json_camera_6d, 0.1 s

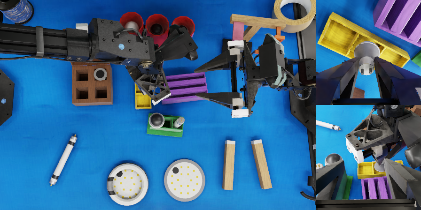R 89 -48 590, -97 6 24, -1 -98 17, 46. L -32 -61 719, -3 18 98, 54 83 -13, 16. Camera 757, 4 -17 -98
{"right": {"position": [0.089, -0.048, 0.590], "rotation": [-0.245, -0.166, -0.955, -0.013, -0.985, 0.174], "gripper": 0.046}, "left": {"position": [-0.032, -0.061, 0.719], "rotation": [0.843, -0.525, 0.119, 0.537, 0.833, -0.132], "gripper": 0.016}}

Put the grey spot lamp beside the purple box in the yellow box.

{"right": {"position": [0.089, -0.048, 0.590], "rotation": [-0.244, -0.167, -0.955, -0.013, -0.984, 0.175], "gripper": 0.047}, "left": {"position": [-0.034, -0.060, 0.726], "rotation": [0.846, -0.515, 0.135, 0.530, 0.839, -0.123], "gripper": 0.009}}
